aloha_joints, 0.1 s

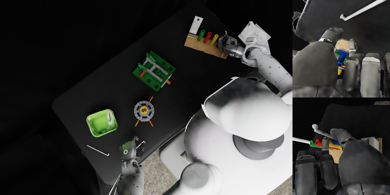R joints -11 -42 96 87 109 -33 -11, 426 -447 127, 89 -42 -19, -43 -90 0, 14, tips -40 -85 193, -38 -104 192, -22 -78 94, -2 -80 88, 17 -86 79. L joints 53 -87 -22 104 -96 -40 5, 231 311 50, 4 -41 -91, 100 9 0, 26, tips -51 79 190, -50 114 191, -27 82 91, -7 83 86, 12 89 76. Camera 222 258 1208, 16 -11 -98, -59 -81 -1
[0.919, -1.521, -0.382, 1.810, -1.668, -0.705, 0.096, 0.28, -0.051, 0.079, 0.190, -0.050, 0.114, 0.191, -0.027, 0.082, 0.091, -0.007, 0.083, 0.086, 0.012, 0.089, 0.076, -0.191, -0.734, 1.670, 1.527, 1.909, -0.574, -0.197, 0.14, -0.040, -0.085, 0.193, -0.038, -0.104, 0.192, -0.022, -0.078, 0.094, -0.002, -0.080, 0.088, 0.017, -0.086, 0.079]

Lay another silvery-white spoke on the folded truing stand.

[0.919, -1.521, -0.382, 1.810, -1.668, -0.705, 0.096, 0.29, -0.051, 0.079, 0.190, -0.050, 0.113, 0.190, -0.027, 0.082, 0.091, -0.007, 0.083, 0.086, 0.012, 0.089, 0.076, -0.203, -0.734, 1.677, 1.539, 1.913, -0.572, -0.194, 0.17, -0.040, -0.085, 0.193, -0.038, -0.104, 0.192, -0.022, -0.078, 0.094, -0.002, -0.080, 0.088, 0.017, -0.086, 0.079]
